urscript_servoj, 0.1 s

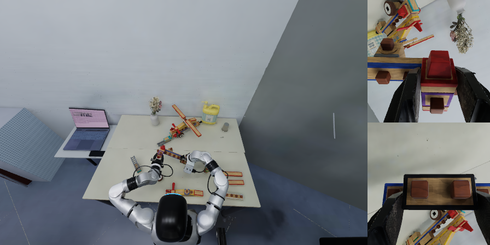R joints -99 -48 77 29 -2 -44 60, 354 -38 181, 24 38 -89, 14 90 42, 63. L joints -84 77 -66 -35 80 -30 -60, 365 131 236, 95 -2 -30, 15 90 41, 33. Camera -57 -44 1066, 65 2 -76, 3 -100 -1
servoj([-1.7263, -0.8379, 1.3462, 0.5144, -0.0293, -0.7669, 1.0516]) # right
rq_move(59) # right
servoj([-1.4662, 1.3479, -1.1545, -0.6071, 1.3890, -0.5193, -1.0463]) # left
rq_move(153) # left

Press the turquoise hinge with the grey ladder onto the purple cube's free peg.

servoj([-1.7236, -0.8380, 1.3420, 0.5131, -0.0330, -0.7658, 1.0550]) # right
rq_move(184) # right
servoj([-1.4739, 1.3438, -1.1594, -0.6065, 1.3844, -0.5192, -1.0521]) # left
rq_move(97) # left
